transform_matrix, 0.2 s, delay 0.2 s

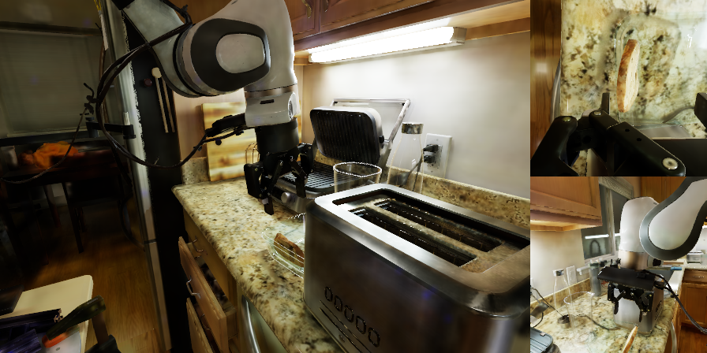R 505 61 146, 15 2 -99, 98 15 15, 78. Camera 249 -345 351, 44 84 -30, 88 -47 -2
matrix: -0.150 0.977 0.149 0.505 0.989 0.149 0.018 0.061 -0.004 0.150 -0.989 0.146; gripper: 0.078

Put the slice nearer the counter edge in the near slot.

matrix: -0.146 0.979 0.143 0.513 0.989 0.144 0.022 0.059 0.001 0.145 -0.989 0.102
